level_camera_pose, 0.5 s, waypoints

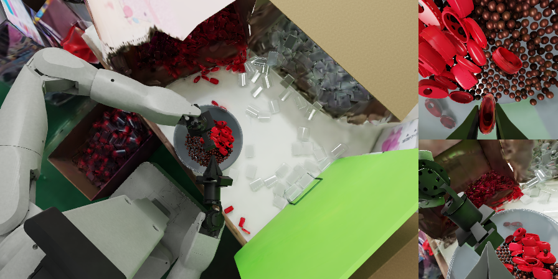R 5 1017 42, 3 15 99, 89 44 -9, 0. L -30 1149 170, 15 99 -3, -90 13 -41, 18. Camera 1225, -1 99 11, 100 1 0
R501754261503515599589544491000 L492787293515599497410513459018

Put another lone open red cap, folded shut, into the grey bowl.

R501754260503517599589544490000 L493792293515599497409513460006
